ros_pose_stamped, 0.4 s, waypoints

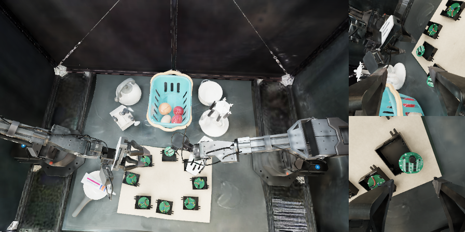R -17 -122 86, 1 0 -100, 89 -46 1, 55. L -38 84 198, -10 -94 -34, -47 34 -81, 57. Camera -149 -20 959, 34 1 -94, 4 -100 1
right_pose: {position: {x: -0.0170, y: -0.1221, z: 0.0858}, orientation: {x: 0.853, y: 0.522, z: 0.005, w: 0.003}}
right_gripper: {position: 0.0545}
left_pose: {position: {x: -0.0381, y: 0.0839, z: 0.1977}, orientation: {x: 0.173, y: -0.799, z: 0.547, w: 0.179}}
left_gripper: {position: 0.0571}

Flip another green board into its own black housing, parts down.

right_pose: {position: {x: -0.0169, y: -0.1213, z: 0.0506}, orientation: {x: 0.855, y: 0.519, z: 0.006, w: 0.004}}
right_gripper: {position: 0.0536}
left_pose: {position: {x: -0.0382, y: 0.0840, z: 0.1977}, orientation: {x: 0.173, y: -0.800, z: 0.547, w: 0.178}}
left_gripper: {position: 0.0575}
